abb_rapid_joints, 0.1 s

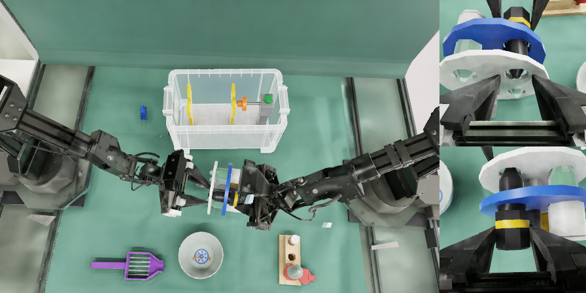R joints 17 -3 39 -42 22 58, -66 -61 98, 7 63 -78, 99 -11 0, 36. L joints -8 4 47 -2 -20 1, -57 26 108, -9 -86 -51, -100 10 1, 35. Camera -281 -12 924, 40 1 -92, 5 -100 1
T_ROB_R: MoveAbsJ [17.4,-2.8,38.7,-41.5,21.8,57.8], vmax, fine, tool0;
T_ROB_R: g_MoveTo 35.8;
T_ROB_L: MoveAbsJ [-8.0,3.8,46.9,-2.3,-19.8,1.2], vmax, fine, tool0;
T_ROB_L: g_MoveTo 35.0;

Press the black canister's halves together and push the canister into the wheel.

T_ROB_R: MoveAbsJ [16.7,-1.7,37.1,-41.3,21.4,57.3], vmax, fine, tool0;
T_ROB_R: g_MoveTo 0.0;
T_ROB_L: g_MoveTo 33.7;
